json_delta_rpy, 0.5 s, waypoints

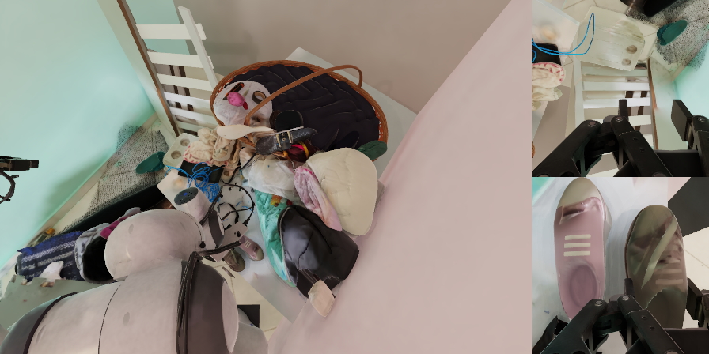R 247 -229 46, -28 -21 -94, -77 63 9, 47. L 422 266 406, 47 -7 -88, 16 99 0, 45. Camera 96 -374 975, 44 0 -90, -1 -100 0

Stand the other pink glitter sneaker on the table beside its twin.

{"right": {"position": {"x": 2.0, "y": -2.1, "z": -3.8}, "rotation": {"roll": -0.6, "pitch": -0.6, "yaw": -0.1}, "grip": 0.08}, "left": {"position": {"x": -0.1, "y": 0.0, "z": 0.1}, "grip": 0.50}}
